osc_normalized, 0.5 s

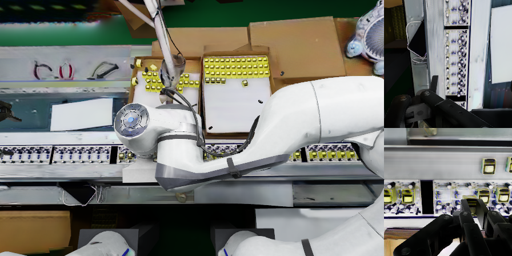R 316 70 45, -2 2 -100, -1 100 2, 15. L 338 433 201, 0 0 -100, 100 0 0, 88. Camera 191 -54 762, 29 1 -96, 0 -100 -1

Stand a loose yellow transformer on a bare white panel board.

[-0.005, 0.011, -0.108, 0.001, -0.006, 0.001, 1.00, 0.000, 0.000, 0.000, 0.000, 0.000, 0.000, -1.00]
